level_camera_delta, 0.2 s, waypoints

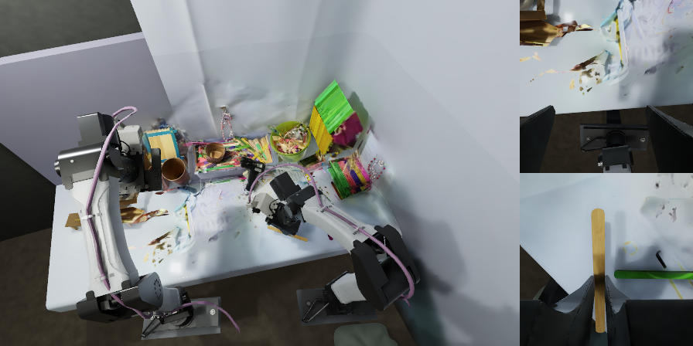R 71 868 319, -31 95 7, 37 5 93, 9. L -306 618 343, -4 89 46, 99 -1 11, 87. Camera 920, -1 85 53, 100 1 0

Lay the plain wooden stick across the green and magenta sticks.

R570510520507495504491 L500500500
